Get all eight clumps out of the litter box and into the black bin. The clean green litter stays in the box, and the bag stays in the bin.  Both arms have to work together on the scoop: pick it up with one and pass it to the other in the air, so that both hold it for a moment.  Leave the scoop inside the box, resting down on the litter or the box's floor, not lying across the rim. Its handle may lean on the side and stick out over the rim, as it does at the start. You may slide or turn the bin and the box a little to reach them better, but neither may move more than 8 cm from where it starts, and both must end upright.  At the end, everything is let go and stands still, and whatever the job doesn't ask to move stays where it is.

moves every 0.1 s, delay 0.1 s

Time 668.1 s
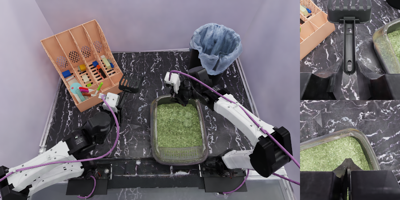C559 R513692363427561530529488595000 L463685354530529591595502468021

R481536480493497482500
R501523493496502489500
R508510500498504494500
R505507500498503496500
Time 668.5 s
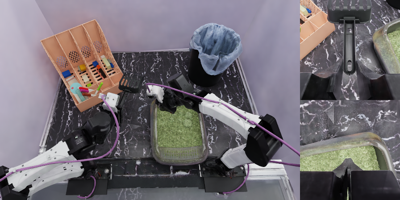C559 R506700358434571523522488597000 L463685354530529591595502468021

R504506499497502497500
R504506498497502498500
R503506498497501498500
R502506498
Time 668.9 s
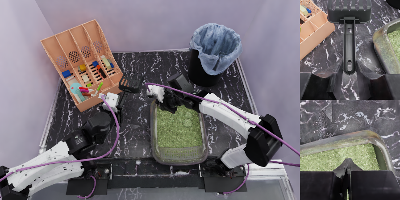C559 R507700358435572524523489597000 L463685354530529591595502468021

R501505499
R501504499
hold
hold
